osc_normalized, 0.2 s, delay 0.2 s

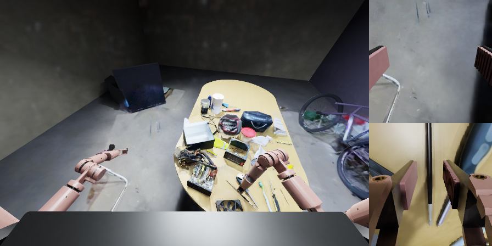R 336 -332 50, 1 0 -100, 64 -77 0, 28. L 569 443 122, 73 0 -68, 2 -100 2, 81. Base. Camera 58 -1 847, 73 0 -68, 0 -100 0

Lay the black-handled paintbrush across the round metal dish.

[0.009, 0.007, -0.022, 0.000, -0.007, 0.002, 0.35, 0.000, 0.000, 0.000, 0.000, 0.000, 0.000, -0.99, 0.000, 0.000, 0.000]
